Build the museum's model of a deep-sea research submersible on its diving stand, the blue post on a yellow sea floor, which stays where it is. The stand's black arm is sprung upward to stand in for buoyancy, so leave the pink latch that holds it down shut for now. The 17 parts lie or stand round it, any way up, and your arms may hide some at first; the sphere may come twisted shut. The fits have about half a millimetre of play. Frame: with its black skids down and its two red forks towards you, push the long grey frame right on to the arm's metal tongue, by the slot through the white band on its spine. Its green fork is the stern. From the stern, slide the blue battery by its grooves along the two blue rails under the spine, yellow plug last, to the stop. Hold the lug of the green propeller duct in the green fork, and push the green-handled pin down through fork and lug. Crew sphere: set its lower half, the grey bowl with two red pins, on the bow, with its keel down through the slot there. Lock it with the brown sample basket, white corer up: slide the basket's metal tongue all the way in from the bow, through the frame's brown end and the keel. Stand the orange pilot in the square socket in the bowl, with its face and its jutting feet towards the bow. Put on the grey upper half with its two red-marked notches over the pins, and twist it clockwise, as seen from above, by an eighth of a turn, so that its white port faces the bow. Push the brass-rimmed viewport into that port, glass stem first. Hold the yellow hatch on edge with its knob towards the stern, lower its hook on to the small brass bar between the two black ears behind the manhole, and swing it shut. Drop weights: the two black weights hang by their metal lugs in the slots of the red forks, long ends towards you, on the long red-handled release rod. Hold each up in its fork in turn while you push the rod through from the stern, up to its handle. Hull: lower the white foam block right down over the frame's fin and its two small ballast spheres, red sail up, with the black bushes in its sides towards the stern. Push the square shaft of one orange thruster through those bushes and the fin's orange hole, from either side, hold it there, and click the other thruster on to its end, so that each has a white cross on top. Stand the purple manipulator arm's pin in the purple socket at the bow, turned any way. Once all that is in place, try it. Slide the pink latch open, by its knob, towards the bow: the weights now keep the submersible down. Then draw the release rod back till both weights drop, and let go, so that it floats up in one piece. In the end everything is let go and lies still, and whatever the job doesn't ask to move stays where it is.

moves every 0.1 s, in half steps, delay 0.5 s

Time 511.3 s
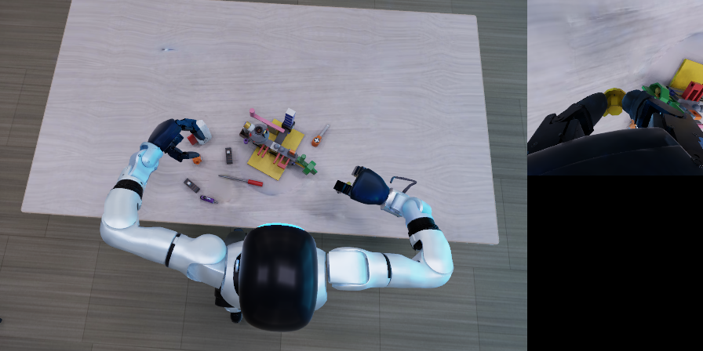C577 R557714295471593522408467520014e588670244 L456699320573566486527491596034e429658263

R460456542496526538490
R458462540496526538490
R458466540496526538490
R456470541494526538490
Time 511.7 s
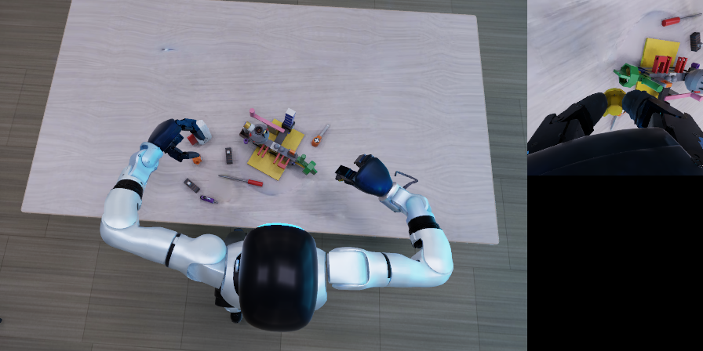C577 R553706301455586525422449535014e588671244 L456699320573566486527491596034e429658263

R454470541494524536490
R450474539494524536490
R450480537494524536490
R446486537496524536490
